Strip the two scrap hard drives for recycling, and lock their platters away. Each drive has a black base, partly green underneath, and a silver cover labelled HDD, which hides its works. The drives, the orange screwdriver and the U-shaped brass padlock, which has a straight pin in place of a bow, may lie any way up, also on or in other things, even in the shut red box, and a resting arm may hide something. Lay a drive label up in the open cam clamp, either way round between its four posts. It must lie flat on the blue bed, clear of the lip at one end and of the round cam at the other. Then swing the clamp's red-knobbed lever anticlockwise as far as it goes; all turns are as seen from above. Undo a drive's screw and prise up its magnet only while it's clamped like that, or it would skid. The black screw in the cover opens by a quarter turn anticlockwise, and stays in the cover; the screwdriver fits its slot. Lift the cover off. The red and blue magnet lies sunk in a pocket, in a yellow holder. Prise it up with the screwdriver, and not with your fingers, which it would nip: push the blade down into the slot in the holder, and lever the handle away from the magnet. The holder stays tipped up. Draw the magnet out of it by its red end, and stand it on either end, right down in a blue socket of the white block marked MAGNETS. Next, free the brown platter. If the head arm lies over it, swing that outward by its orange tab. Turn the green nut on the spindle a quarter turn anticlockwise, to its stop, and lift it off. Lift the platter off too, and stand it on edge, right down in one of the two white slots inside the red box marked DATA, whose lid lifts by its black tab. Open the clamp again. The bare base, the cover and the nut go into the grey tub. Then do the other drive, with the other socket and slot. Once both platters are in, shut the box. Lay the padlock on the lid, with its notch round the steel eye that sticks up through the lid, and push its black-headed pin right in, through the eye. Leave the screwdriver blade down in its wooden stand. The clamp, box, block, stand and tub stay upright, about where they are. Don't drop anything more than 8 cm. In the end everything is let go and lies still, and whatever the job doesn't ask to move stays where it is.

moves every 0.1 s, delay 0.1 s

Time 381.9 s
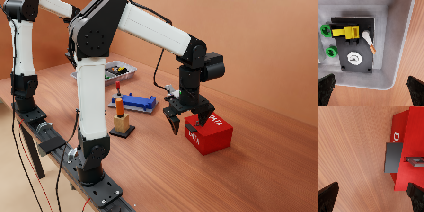C530 R520599395508600504590491543091 L401604531504599511429510431090

R472454519504493493500
R468471520504493495500
R465483517503494497500
R470491510501496499500
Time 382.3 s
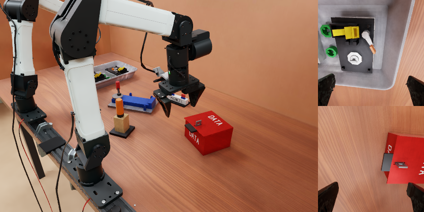C530 R511592401509599507585489551091 L401604531504599511429510431090

R469492510501496499477
R466490513502495498477
R461489515502494498489
R460489516503494497500
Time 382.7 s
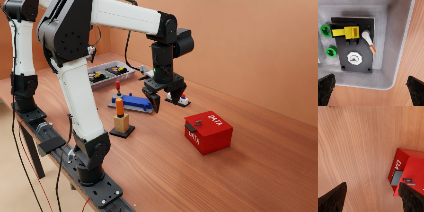C530 R497592406506600507580490560069 L401604531504599511429510431090

R460491515502495498500
R460491514502495498500
R462492514502496498500
R462492514503496498500
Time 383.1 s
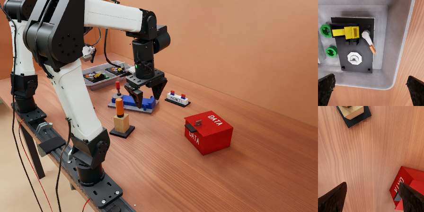C530 R483592412504600509573491568069 L401604531504599511429510431090

R462492513502496498500
R463492516502496499500
R465492518502496499500
R466491521502497499500
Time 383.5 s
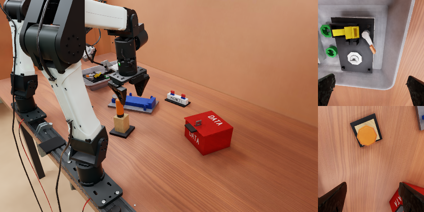C530 R471592417502600509567492574069 L401604531504599511429510431090

R477491518502499498500
R477489519504499498500
R473486521505497498500
R466486523505495498500
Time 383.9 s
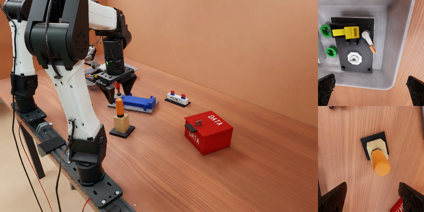C530 R460593421500600507562495578069 L401604531504599511429510431090

R477487519505498498500
R477489518505498498500
R472489521506497498500
R464490525506495499500
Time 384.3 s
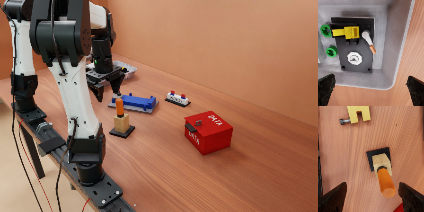C530 R450593424499600506557496582069 L401604531504599511429510431090

R476489521506498499500
R476491521506498499500
R471493523506496499500
R463496526506494500500
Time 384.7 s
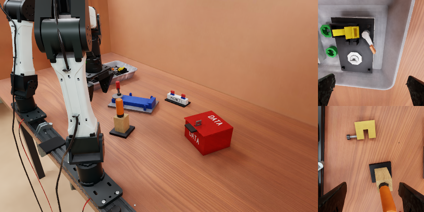C530 R440595428498600506551496586069 L401604531504599511429510431090

R475494521506497500500
R478501518505498499500
R476508517505497499500
R470517516503495499500
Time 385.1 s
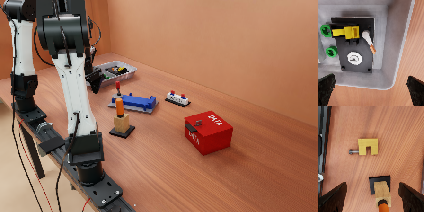C530 R431599433497600506546496589069 L401604531504599511429510431090

R480511511503497499500
R489517507
R494523506
R495530502500500498500
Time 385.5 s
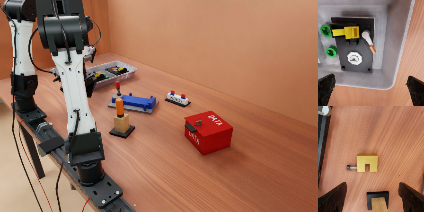C530 R426607436496600509543494590069 L401604531504599511429510431090

R497526499
R498519500
R499514501
R499512502
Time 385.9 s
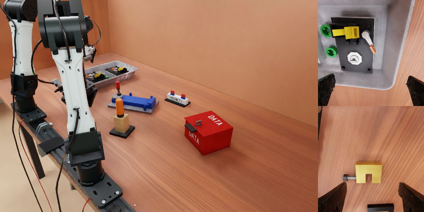C530 R425616435497600506543496590069 L401604531504599511429510431090

R499511501
R499508502
R499507502
R499506502
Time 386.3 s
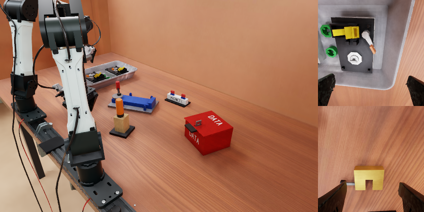C530 R425620435497600506543496590069 L401604531504599511429510431090

R499506502
R499506502
R499503502
R499500502
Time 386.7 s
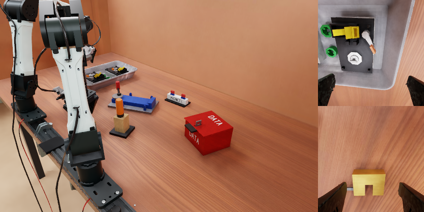C530 R425623435497600506543496590069 L401604531504599511429510431090

R499497503
R499497503
R498497503
R499497503
R500497503
R501497503
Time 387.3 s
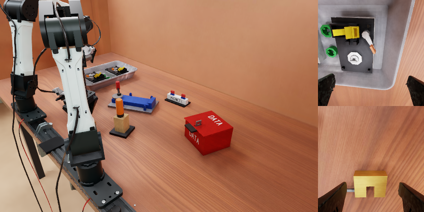C530 R425623435497600506543496590069 L401604531504599511429510431090

R501497503
R500497503
R500497502
R499497502
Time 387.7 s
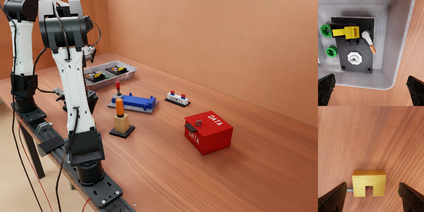C530 R425623435499600507543495590069 L401604531504599511429510431090

R499497502
R499498502
R499497502
R499498502
R499498502
R499498502
R499498502
R499498501
R499498502
R499498501
R499498501
R499498501
R500498501
R502504500499501500500
R503509499496501500500
R504513498495502499500
R505516497494502499500
R505518495493502499500
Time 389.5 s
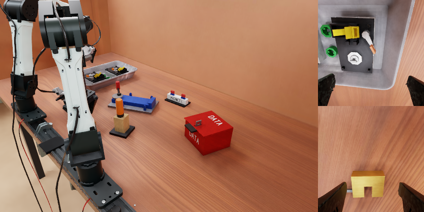C530 R425623436499600507543495590069 L401604531504599511429510431090

R504519495494501499500
R504518496494501499500
R504519495494501499500
R504519495494501499500
